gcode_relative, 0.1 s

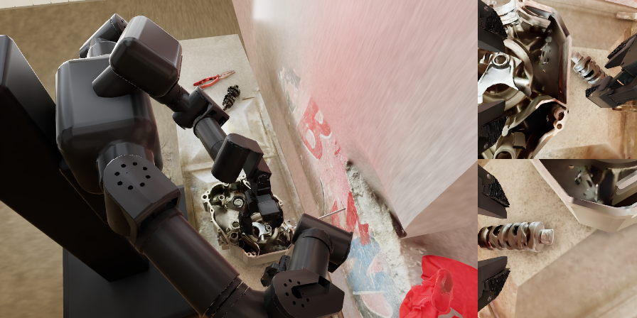R 278 -352 32, -20 -5 -98, 72 -68 -11, 51. L 290 -174 69, -3 -37 -93, -100 8 0, 64. Camera 96 -525 1048, 18 54 -82, 95 -32 0

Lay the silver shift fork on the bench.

T1 G91 G1 X0.0 Y0.0 Z0.0 A0.0 B0.0 C0.0 S52.4
T2 G91 G1 X0.0 Y0.0 Z0.0 A0.0 B0.0 C0.0 S22.5
